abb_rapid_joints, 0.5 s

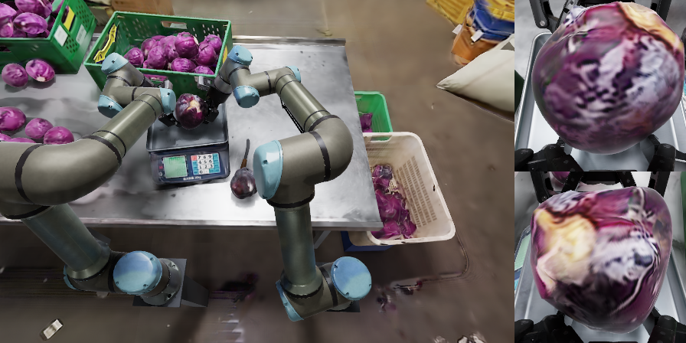R joints 108 -56 73 -114 -59 104, 611 187 177, -7 53 -85, 99 13 0, 74. L joints 87 -74 100 -121 -117 -102, 591 285 178, 6 -46 -89, -99 -13 0, 74. Camera -118 -44 1032, 48 1 -87, 3 -100 0
T_ROB_R: MoveAbsJ [108.4,-55.7,73.3,-114.4,-58.9,103.7], vmax, fine, tool0;
T_ROB_R: g_MoveTo 73.8;
T_ROB_L: MoveAbsJ [86.9,-74.4,99.5,-121.4,-116.8,-101.5], vmax, fine, tool0;
T_ROB_L: g_MoveTo 74.4;

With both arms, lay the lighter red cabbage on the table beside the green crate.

T_ROB_R: MoveAbsJ [107.9,-56.3,72.8,-113.0,-58.8,102.9], vmax, fine, tool0;
T_ROB_L: MoveAbsJ [86.1,-74.6,98.4,-120.7,-116.7,-102.4], vmax, fine, tool0;
T_ROB_L: g_MoveTo 74.2;
